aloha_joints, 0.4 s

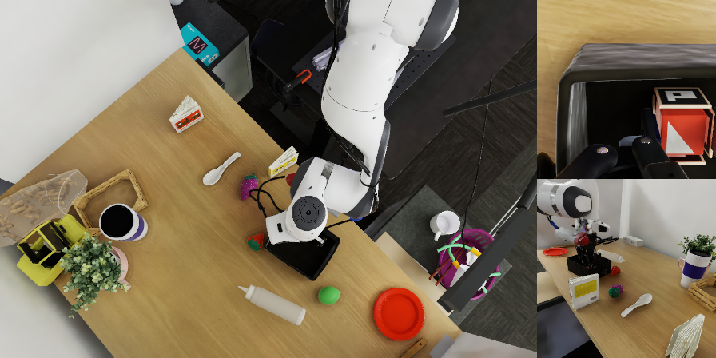R joints 17 24 6 -128 -2 152 11, 502 218 244, 0 2 -100, -20 98 2, 35. Camera 649 244 1474, -15 -15 -98, -71 70 0
[0.302, 0.412, 0.099, -2.229, -0.027, 2.650, 0.191, 0.40]

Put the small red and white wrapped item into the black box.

[0.322, 0.402, 0.080, -2.235, -0.061, 2.635, 0.237, 0.55]
